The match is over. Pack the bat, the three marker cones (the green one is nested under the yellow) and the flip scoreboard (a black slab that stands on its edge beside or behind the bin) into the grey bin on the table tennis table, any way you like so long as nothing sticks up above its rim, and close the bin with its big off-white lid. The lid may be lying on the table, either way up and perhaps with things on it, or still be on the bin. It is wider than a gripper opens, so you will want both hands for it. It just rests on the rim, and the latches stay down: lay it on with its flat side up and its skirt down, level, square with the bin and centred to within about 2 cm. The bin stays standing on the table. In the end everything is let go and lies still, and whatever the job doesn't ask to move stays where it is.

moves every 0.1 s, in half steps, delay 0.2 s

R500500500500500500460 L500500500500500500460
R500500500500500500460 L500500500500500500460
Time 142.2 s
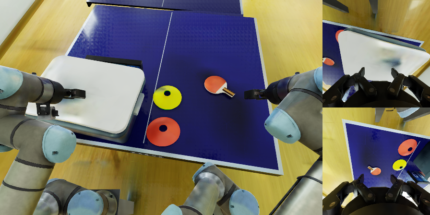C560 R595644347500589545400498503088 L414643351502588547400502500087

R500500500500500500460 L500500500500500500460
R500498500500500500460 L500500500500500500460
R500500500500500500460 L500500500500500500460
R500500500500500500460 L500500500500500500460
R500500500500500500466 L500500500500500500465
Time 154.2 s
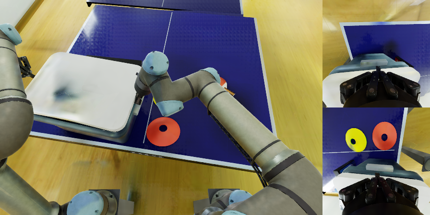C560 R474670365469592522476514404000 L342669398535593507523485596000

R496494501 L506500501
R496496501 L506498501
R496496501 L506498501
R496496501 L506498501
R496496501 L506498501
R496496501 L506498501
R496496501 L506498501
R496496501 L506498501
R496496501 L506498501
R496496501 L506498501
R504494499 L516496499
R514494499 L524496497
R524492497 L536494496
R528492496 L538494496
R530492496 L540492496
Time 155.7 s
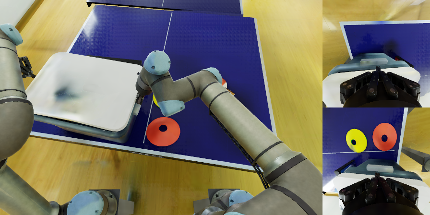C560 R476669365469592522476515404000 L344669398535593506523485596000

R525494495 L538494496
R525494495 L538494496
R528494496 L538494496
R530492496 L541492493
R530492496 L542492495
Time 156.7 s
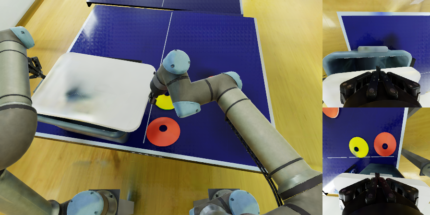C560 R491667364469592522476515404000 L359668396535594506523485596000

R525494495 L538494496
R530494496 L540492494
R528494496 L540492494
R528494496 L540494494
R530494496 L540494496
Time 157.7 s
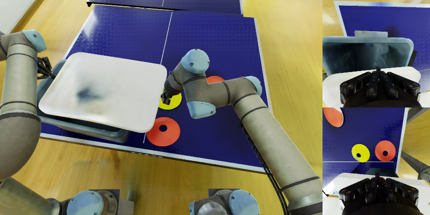C560 R504666363469593522477515404000 L372666393535594506523485596000

R528494496 L540494494
R530494496 L541494493
R530494496 L540494494
R529494494 L540494494
R523496495 L534494495
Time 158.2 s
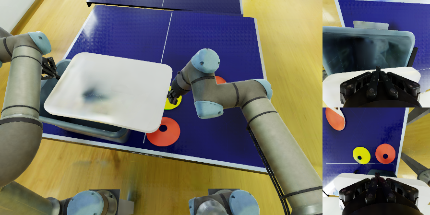C560 R512665362469592522477515404000 L379665392535593506522485596000

R523496495 L536494494
R524496497500498502500 L536496494
R530494496 L540496494
R528494496 L540496494
R530494496 L541494493
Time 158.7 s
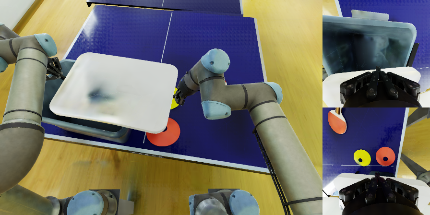C560 R519664361468592521478515404000 L386665391535593506522485596000

R530496496 L540494494502498500500
R530496496 L540494494
R524496497 L534496495
R524496497500498500500 L534496495
R524496497 L536496494
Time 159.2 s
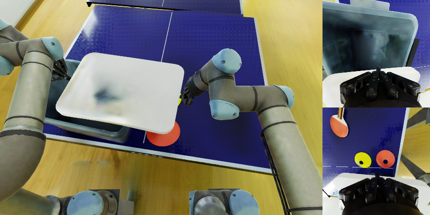C560 R525664360468592521478515404000 L393664390535593508521484597000

R528496496 L540496494
R528496496 L540496494
R528496496 L540496494
R528496496 L540496494
R530496496 L539496492
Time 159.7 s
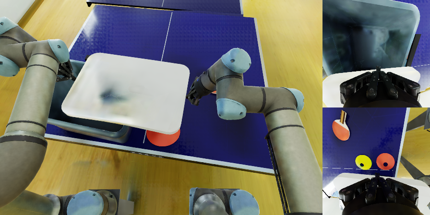C560 R533663360469593521478515403000 L400663388535594508521484597000

R523496495 L533498493
R523498495 L533498493
R524498497500498502500 L536498494500500498500
R530498496 L540496494
R530496496 L540496494
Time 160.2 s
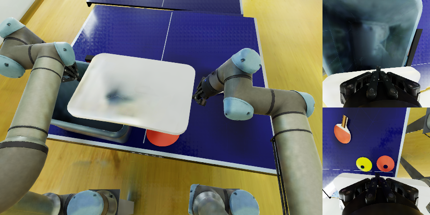C560 R540663359469593521479515403000 L407663387535593507521484597000

R530496496 L540496494
R528498496 L539498492
R528498496 L539498492
R524498497 L533498493
R524498497 L534498495500498498500
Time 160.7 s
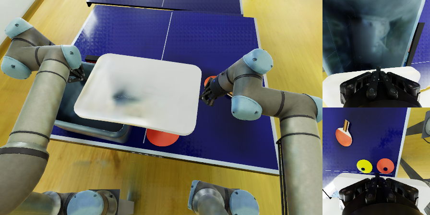C560 R547663358468593521479515403000 L414663386535593507521485597000

R524498497 L536498494
R528498496500498500500 L539498492
R530498496 L539496492
R530498496 L539498492
R530496498 L540498494
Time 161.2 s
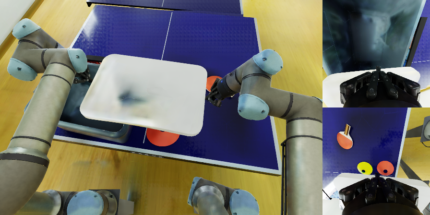C560 R554663357468593520480514403000 L421663385535593508519485597000

R528496498 L539498492
R522496497 L533498493
R524498497 L533498493
R524498497 L536500494
R530498498 L540498494
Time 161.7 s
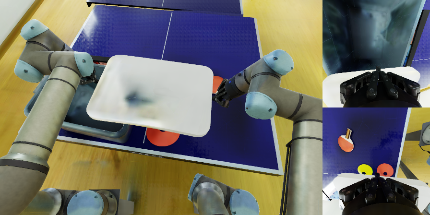C560 R560663356469593520480514403000 L427663383535593508519485597000

R528496498500498502500 L539500492
R528496498 L539498492
R528498498 L539500492
R528500496 L540498494
R524498497 L533498493
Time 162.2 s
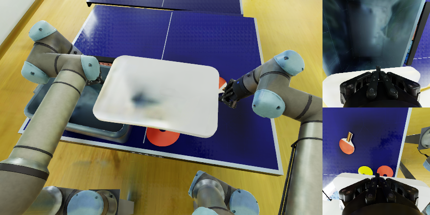C560 R567663356468593520480514403000 L434663382535593508519485597000

R524498497 L533498493
R524498499 L535500492500498498500
R528500498 L539502492
R528500498 L537500492
R530500498502498502500 L539500492
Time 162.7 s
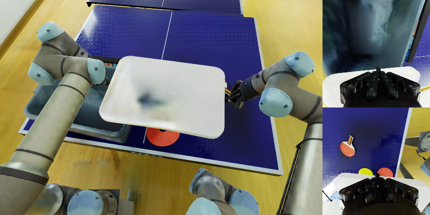C560 R575663355468593520480514403000 L441663381535593508518485597000

R530500498 L539500492
R528500498 L537500492
R522500497 L533500493
R520500498 L531500493
R520500498 L529500494
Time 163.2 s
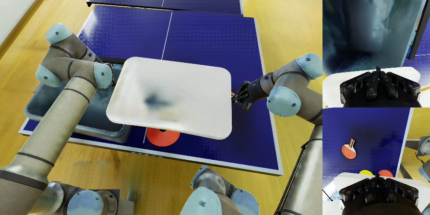C560 R582664354468592521481515403000 L449664380535593508518485597000

R518500498 L529500494
R516500499 L525500495
R514500499 L523500493
R514500499 L523500495
R512500499 L522500495
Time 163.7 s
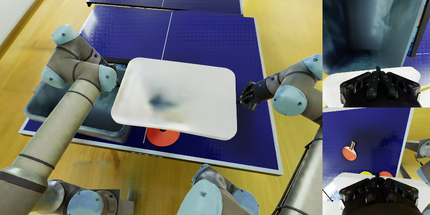C560 R586664354468592521481515403000 L453664379535593508518485597000

R510500498500498500500 L520500496
R508500498 L517500494
R508500498 L517500494
R506500499 L516498497
R504500499 L516498497
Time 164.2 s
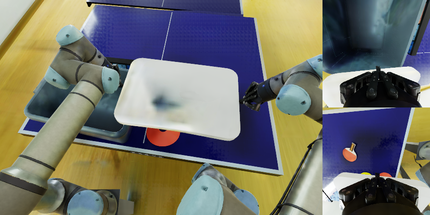C560 R590664353468593520482515403000 L456665378535593508518485597000

R504500499 L514498497
R504500501 L514498497
R504498499 L513498495
R502498500 L511498496
R502498500 L511500496
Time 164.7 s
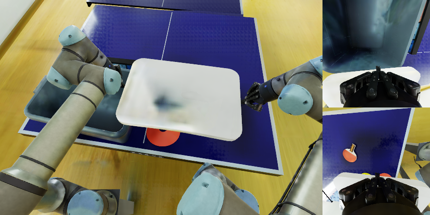C560 R591665353468593520482515403000 L458665378535593508518485597000

R502500500 L512500497
R502500500 L512500497
R502500500 L512498497
R502500500 L512498497
R502500500 L512498497
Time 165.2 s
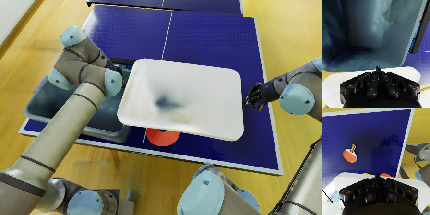C560 R593665353468593521482515403000 L459665378535593508518485597000

R502498500 L511498496
R502498500 L511500496
L511500496
L510498498
L508498498
